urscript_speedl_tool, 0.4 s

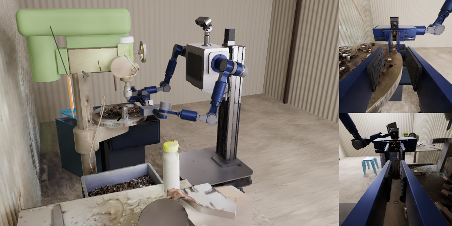R -180 641 1953, 36 10 -93, -93 1 -36, 10. L -152 635 1888, -37 9 92, 93 0 37, 31. Base. Camera 702, 0 34 94, 100 0 0

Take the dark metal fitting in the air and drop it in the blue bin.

speedl(in_tool([0.000, 0.000, 0.000, 0.00, 0.01, 0.00]), a=5) # right
rq_move(255) # right
speedl(in_tool([-0.001, 0.000, 0.019, 0.00, 0.00, 0.00]), a=5) # left
rq_move(164) # left
set_base([0.000, 0.000, 0.000])
